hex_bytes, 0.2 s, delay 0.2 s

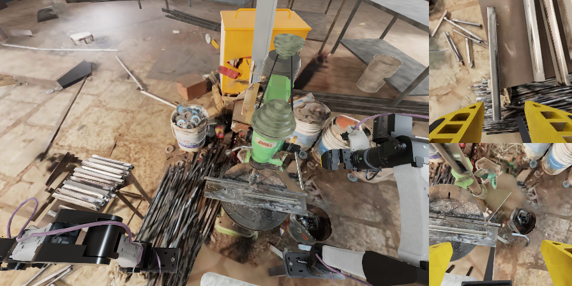R 434 505 324, 2 88 47, 100 -1 -2, 94. L -569 742 104, -39 90 19, 43 0 90, 42. Camera 870, 1 78 62, 100 -1 0

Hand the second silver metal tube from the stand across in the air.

8008008008008008000008028107F87F480681C8E8
